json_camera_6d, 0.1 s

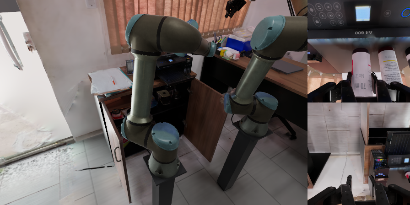R 474 -549 1049, -20 51 84, -89 28 -37, 35. L 103 -428 1205, -35 -3 94, -91 25 -33, 37. Camera 944, 0 -81 -59
{"right": {"position": [0.474, -0.549, 1.049], "rotation": [0.420, 0.818, -0.394, -0.886, 0.276, -0.372], "gripper": 0.035}, "left": {"position": [0.103, -0.428, 1.205], "rotation": [0.224, 0.968, 0.115, -0.909, 0.250, -0.333], "gripper": 0.037}}

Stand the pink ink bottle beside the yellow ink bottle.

{"right": {"position": [0.474, -0.549, 1.049], "rotation": [0.420, 0.818, -0.394, -0.886, 0.276, -0.372], "gripper": 0.035}, "left": {"position": [0.103, -0.434, 1.224], "rotation": [0.239, 0.963, 0.123, -0.894, 0.267, -0.360], "gripper": 0.000}}
